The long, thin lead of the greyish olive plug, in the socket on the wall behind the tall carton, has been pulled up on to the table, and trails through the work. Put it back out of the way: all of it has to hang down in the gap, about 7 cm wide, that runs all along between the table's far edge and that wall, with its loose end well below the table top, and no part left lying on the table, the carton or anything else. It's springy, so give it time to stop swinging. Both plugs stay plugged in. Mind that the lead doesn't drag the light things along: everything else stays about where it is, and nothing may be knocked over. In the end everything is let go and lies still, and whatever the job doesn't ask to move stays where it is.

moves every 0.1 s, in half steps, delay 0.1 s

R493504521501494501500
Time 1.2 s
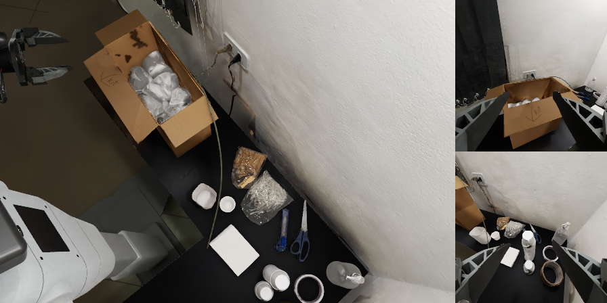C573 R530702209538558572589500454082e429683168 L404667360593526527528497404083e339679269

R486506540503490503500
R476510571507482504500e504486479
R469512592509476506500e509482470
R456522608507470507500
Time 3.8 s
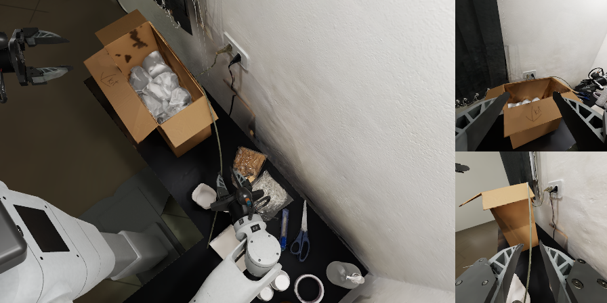C573 R497721303465535587594519529035e463692191 L404667360593526527528497404083e339679269

R484512534
R488510527
R493508518
R495506514
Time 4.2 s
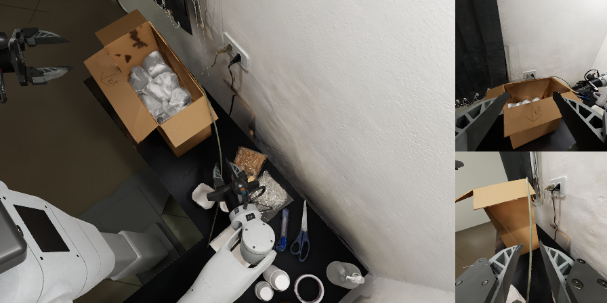C573 R494723309465535587593520530035e462693194 L404667360593526527528497404083e339679269

R499502507500500500464
R499500501500500500464
R500500500500500500479
hold
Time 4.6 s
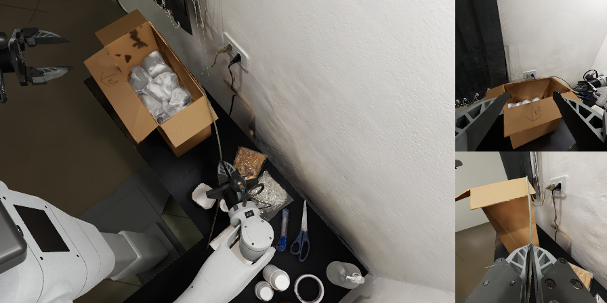C573 R494724310465535587593520530003e462693195 L404667360593526527528497404083e339679269

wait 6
R497492494499502499497
R494486489496504499497
R490474479491508497497
R490466473487512496497
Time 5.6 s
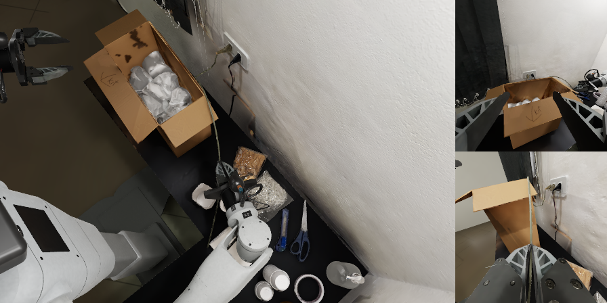C573 R493722308467537587594520527003e460693193 L404667360593526527528497404083e339679269

R481452465484514493497
R477442458483516492497
R474428450481520490497
R474420447479522490497
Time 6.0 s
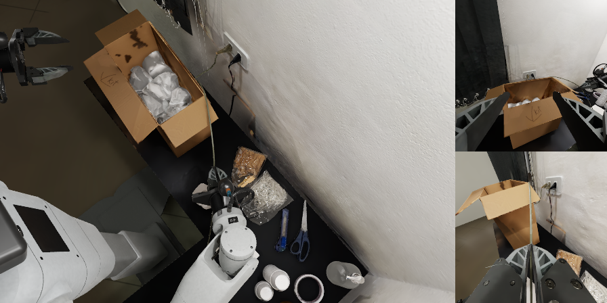C573 R489711300481551584598518511003e456692184 L404667360593526527528497404083e339679269

R497408463484508476497
R521398481490492465497
R544404504495482459497
R555412515499476458497e619472521
